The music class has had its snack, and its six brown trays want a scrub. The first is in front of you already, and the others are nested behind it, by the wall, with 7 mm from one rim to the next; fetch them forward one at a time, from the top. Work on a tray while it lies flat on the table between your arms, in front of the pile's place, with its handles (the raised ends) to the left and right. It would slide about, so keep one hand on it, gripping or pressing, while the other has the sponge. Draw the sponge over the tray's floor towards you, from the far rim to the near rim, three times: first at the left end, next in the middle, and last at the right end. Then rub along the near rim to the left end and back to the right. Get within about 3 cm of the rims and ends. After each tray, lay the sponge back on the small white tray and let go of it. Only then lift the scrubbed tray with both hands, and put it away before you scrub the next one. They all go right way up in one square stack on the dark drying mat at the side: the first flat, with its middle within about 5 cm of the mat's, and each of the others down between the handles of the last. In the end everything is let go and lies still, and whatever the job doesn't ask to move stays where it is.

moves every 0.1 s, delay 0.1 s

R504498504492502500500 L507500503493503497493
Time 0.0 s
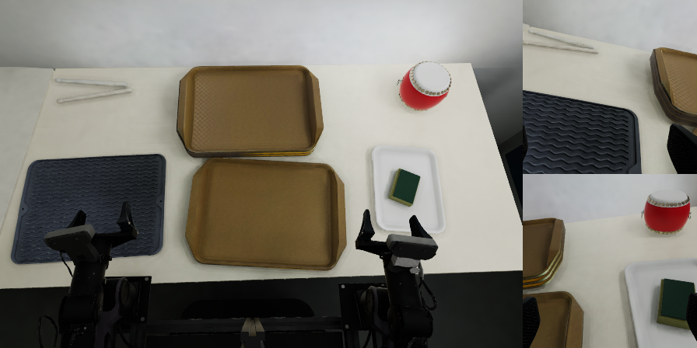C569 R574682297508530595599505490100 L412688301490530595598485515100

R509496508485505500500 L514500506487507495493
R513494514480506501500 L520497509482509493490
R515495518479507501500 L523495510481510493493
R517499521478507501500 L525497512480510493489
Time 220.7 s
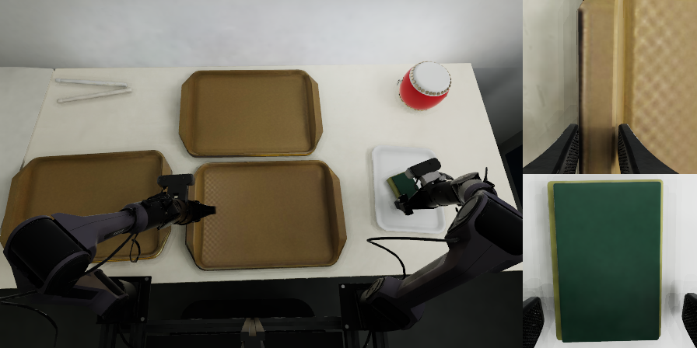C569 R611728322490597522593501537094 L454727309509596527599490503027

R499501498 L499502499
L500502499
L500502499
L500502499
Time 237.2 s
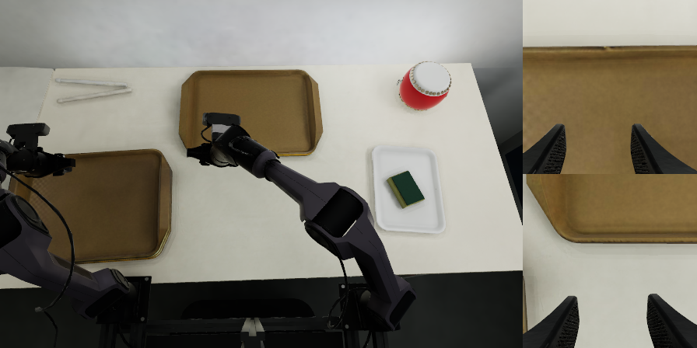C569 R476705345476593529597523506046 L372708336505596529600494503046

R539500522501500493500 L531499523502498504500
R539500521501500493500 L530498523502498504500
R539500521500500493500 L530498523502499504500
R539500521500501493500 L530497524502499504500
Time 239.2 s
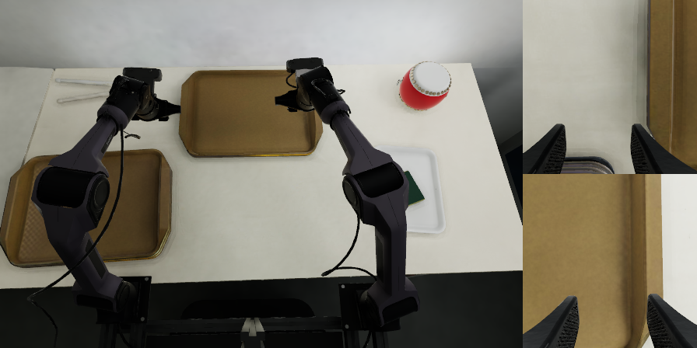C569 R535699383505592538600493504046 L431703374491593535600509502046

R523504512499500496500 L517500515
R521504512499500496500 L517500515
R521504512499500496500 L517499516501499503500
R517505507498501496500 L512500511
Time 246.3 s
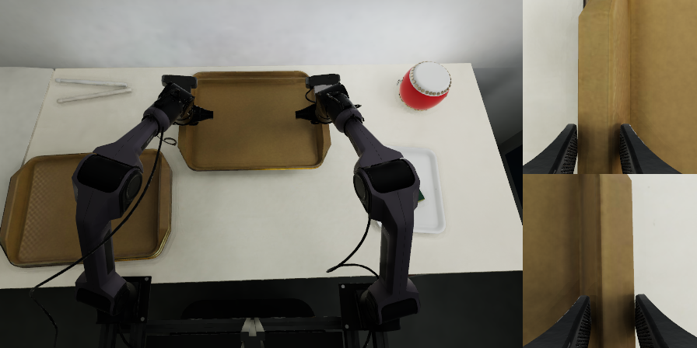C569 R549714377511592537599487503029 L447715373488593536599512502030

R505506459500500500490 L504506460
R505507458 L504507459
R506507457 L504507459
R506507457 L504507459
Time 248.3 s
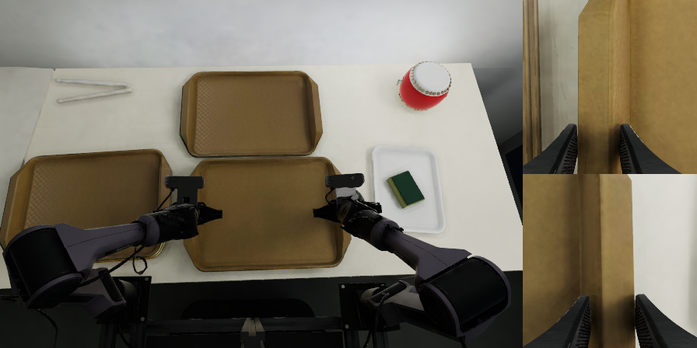C569 R557718312510591539599488503029 L455719307489592537599511503030

R501521496 L495520499499501503490
R502521496497501499490 L495521498498501503490
R502520495497501499490 L495519498498501503490
R502518495497501499490 L495518498498501503490
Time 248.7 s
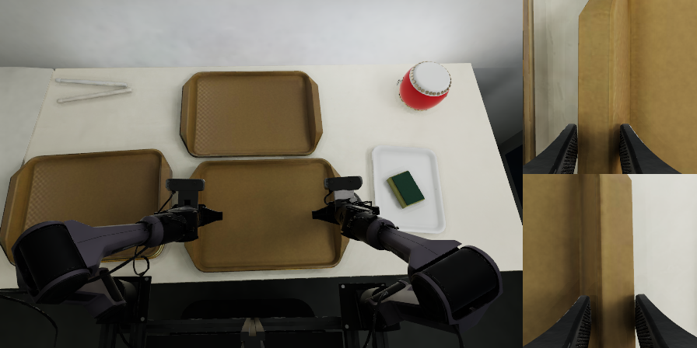C569 R557722313510591540599488503029 L455722308488592538599511504030

R502517495496501499490 L495517497498501503490
R502516494496501499490 L496517496498501503490
R502517493496501499490 L495517496498501503490
R502514492497501499534 L494514496498502503534
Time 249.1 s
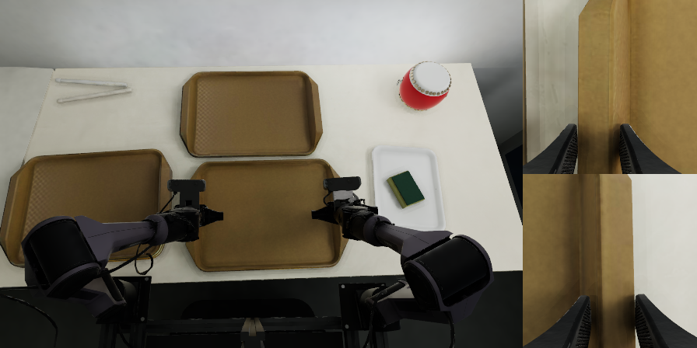C569 R557724314510591540599488503029 L455725309488592538599511504030

R501512492497501499534 L494511496498502503534
R501510491496502499527 L494510495498501503527
R503511489496502498507 L494510494497501503507
R504511489495502498500 L494510493497500503500
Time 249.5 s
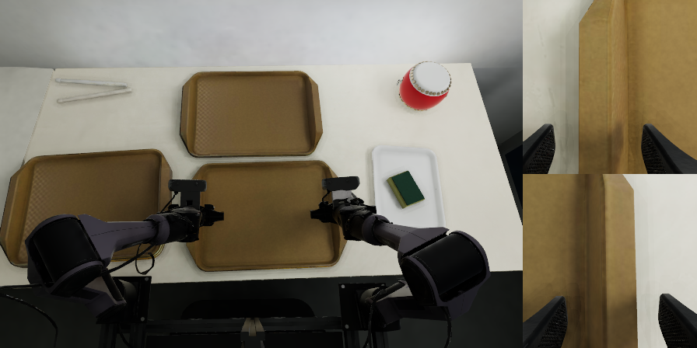C569 R556725315509591541599488505061 L455726309489591539599511503062

R504511490495503499500 L494510493497500503500
R505509491496502499500 L494508494498500502500
R504506493498502499500 L496506496
R502503496 L498503498
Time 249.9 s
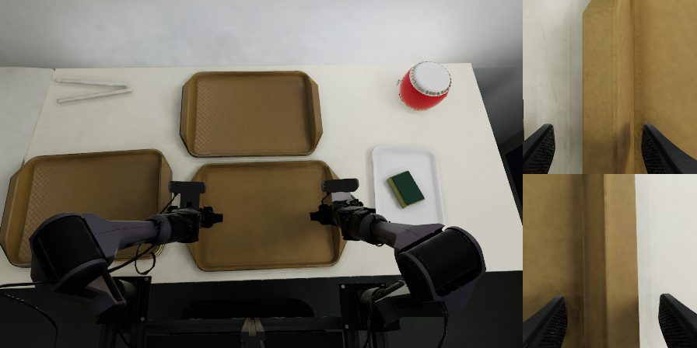C569 R557727312510592538599488503061 L454728308487592537599513503062

hold
hold
hold
R501486500 L501495500
R501472500 L502490500
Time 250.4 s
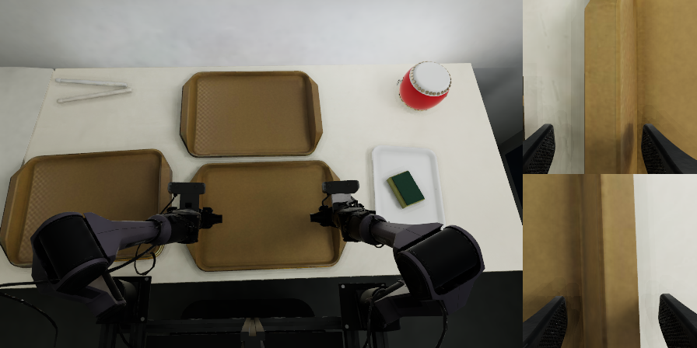C569 R557727312511592537599487503061 L454728308487592537599513503062

R512469504499497500500 L503488500
R522473508498496502500 L503486501
R531482511498493503509 L504489502500500498495
R535488513498492503509 L505491503499499496495
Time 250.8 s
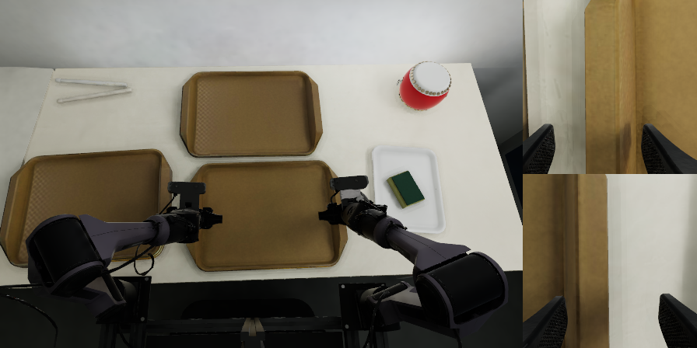C569 R564720312510594533599487507066 L454726307487592536599513502060

R535490515499492503508 L505493503499499495491
R535489517500491504505 L506494504499499493493
R537489518500491503507 L507495505499499492492
R538491516500491503505 L507496504499499491495
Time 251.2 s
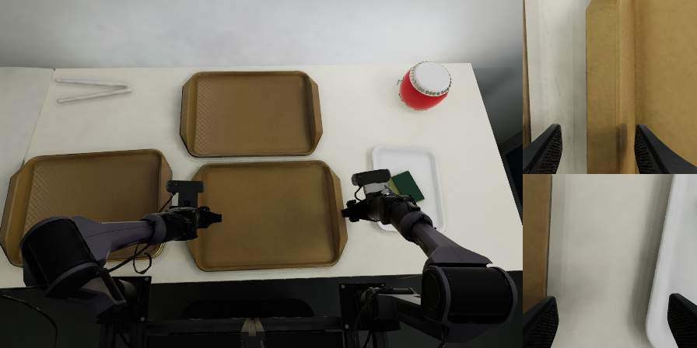C569 R577718314503595530598492516076 L455725307490593534600510502049

R539493515499492503506 L506496503499499491500
R539493515499492502505 L504496503499500492500
R540492515499492502507 L502497502499500492500
R541492515499492502505 L501497502499500492500
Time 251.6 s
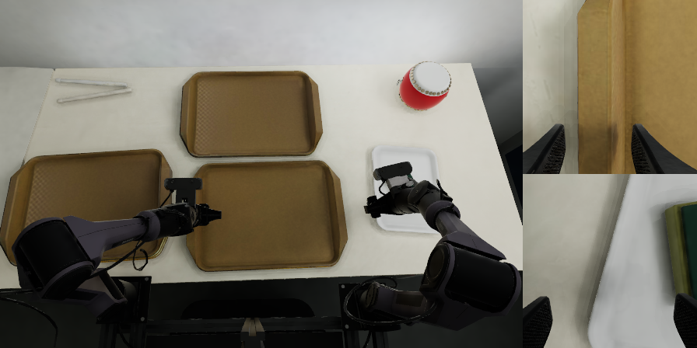C569 R590717317497596526597496524085 L455725308497595532600502503047

R528494511500495501500 L501497501499500494500
R525494510500495501505 L501496501499500495500
R524494510500496501500 L501496501500499495500
R526494510500496501500 L501497502500499495500
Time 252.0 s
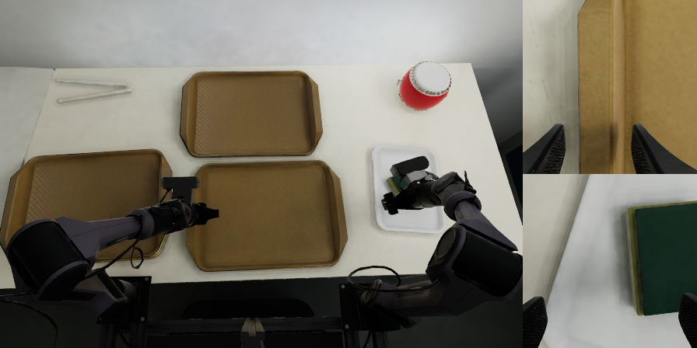C569 R599716319494597524595498531091 L455725308502595530600497503047

R518495508 L501497502500499496500
R516495507501498501500 L502496502500500496500
R515495507501498501500 L501496501500500496500
R516495507 L501496502500500496500
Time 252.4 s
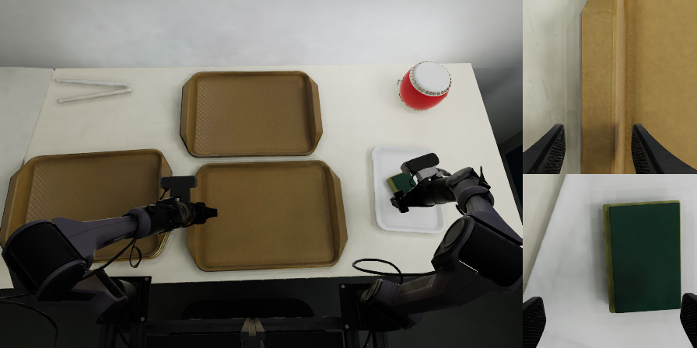C569 R604715320492597522594500534091 L455725308504596529600494503047

R514495507501499500500 L501497502501500496500
R513495507501499500500 L502496502501500497500
R513495507 L502496502501500497500
R513495506501498499500 L501496502501499497500
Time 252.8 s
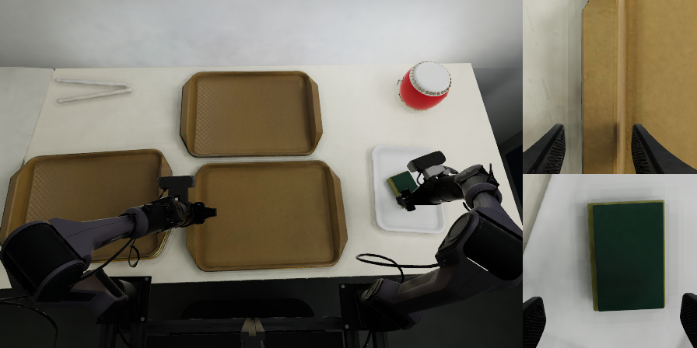C569 R607715321490597522594502535091 L454725308506596529600493503047

R512495506 L501496502501499497500
R509495505 L501497501
R507496504 L501498501
R506496503
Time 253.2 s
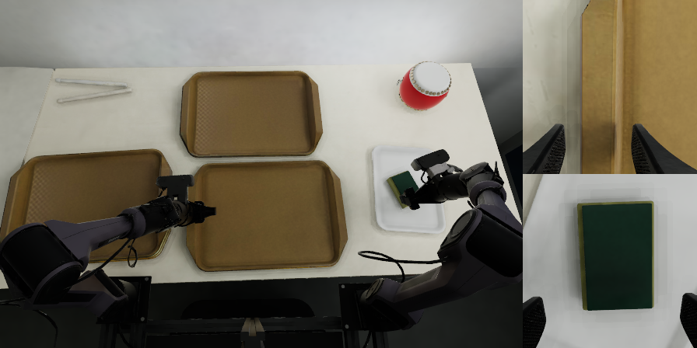C569 R609715322490597521593502536091 L455725309508595530599490504047

R506496503
R505496503
R505496504
R504497503
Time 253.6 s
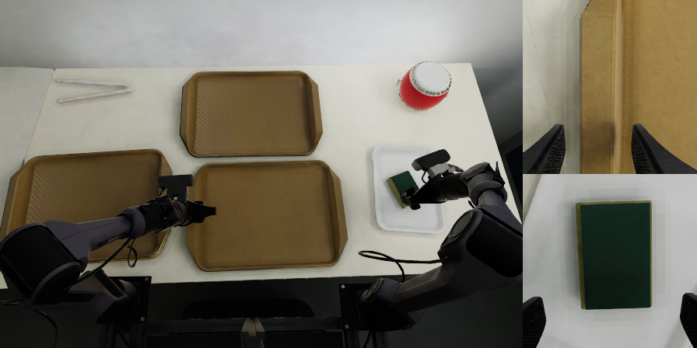C569 R610714322490597522593501536091 L455724309508595530599490504047

R503498502
R502499501
hold
hold
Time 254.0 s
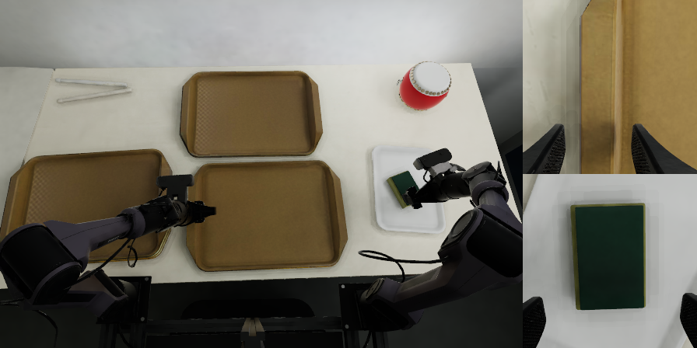C569 R610714323491597522593501536091 L455724309508595530599490504047

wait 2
R500514500500499500492 L501506500
R501528500500499500492 L501512500
R500539499 L500511500
R499543500 L499508499
R498529500 L499505499
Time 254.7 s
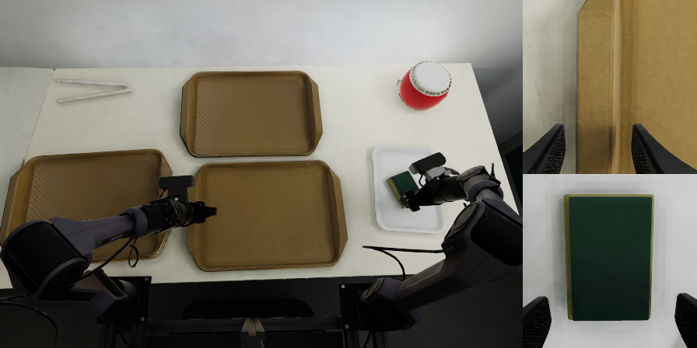C569 R611724322490597521592501539084 L455726309509595530599489504047

R498515500 L499504499
R498504500 L498504499
R498502499 L498504498
R497503498 L499503499
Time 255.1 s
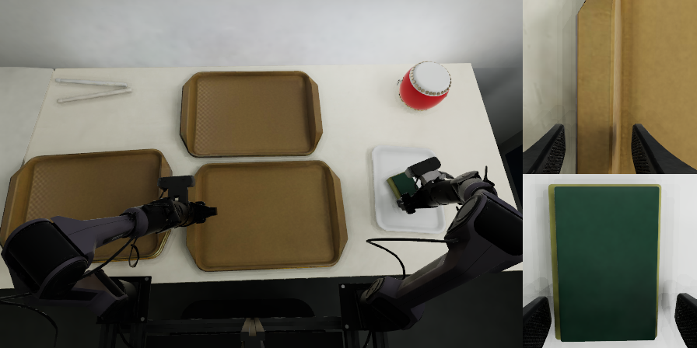C569 R611727323491597522592500538084 L455727309509595530599489504047

R496503499 L499502499
R497502499
R499501499
R500501499500501501460 L500500500499500500460
